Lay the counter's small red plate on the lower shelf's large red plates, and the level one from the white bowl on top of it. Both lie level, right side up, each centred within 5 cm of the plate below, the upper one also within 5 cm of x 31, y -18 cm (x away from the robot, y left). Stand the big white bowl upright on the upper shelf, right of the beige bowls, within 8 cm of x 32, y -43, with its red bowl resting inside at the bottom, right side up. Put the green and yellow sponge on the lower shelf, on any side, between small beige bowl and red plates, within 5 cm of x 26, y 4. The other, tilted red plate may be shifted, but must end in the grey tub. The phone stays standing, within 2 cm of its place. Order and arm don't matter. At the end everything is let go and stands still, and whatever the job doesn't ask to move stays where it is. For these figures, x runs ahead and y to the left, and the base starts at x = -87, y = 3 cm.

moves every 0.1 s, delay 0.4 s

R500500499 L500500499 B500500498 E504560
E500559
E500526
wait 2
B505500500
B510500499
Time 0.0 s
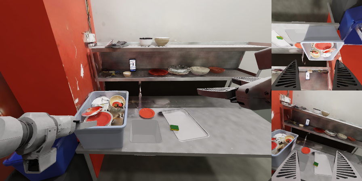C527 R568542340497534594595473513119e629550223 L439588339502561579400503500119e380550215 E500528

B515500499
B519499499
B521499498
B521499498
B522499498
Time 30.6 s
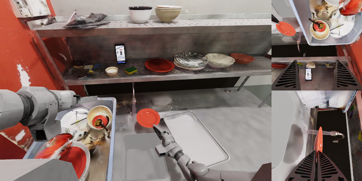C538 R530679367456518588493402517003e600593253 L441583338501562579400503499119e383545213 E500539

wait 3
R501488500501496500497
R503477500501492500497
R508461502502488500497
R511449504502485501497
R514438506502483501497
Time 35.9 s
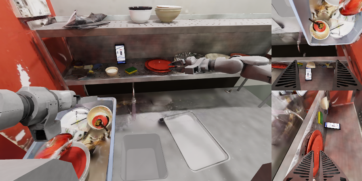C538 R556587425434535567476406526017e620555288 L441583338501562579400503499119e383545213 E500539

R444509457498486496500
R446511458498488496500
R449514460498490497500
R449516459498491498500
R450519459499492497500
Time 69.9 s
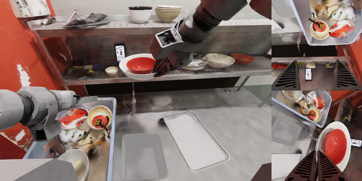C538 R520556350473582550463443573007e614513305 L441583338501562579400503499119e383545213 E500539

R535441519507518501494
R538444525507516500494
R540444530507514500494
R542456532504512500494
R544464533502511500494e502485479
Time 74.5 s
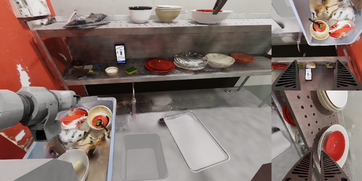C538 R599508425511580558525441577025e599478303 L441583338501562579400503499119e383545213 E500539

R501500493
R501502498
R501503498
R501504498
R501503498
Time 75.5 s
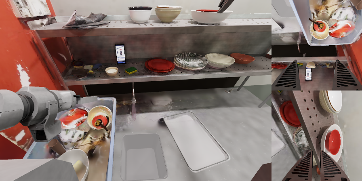C538 R597506414514570570524429566025e613474283 L441583338501562579400503499119e383545213 E500539

hold
hold
hold
hold
hold
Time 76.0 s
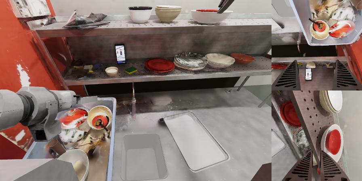C538 R597506413514570570524429566025e613474283 L441583338501562579400503499119e383545213 E500539

hold
hold
hold
hold
hold
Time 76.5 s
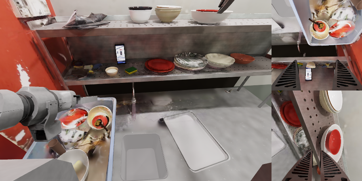C538 R598506413514570570524429566025e613474283 L441583338501562579400503499119e383545213 E500539

done
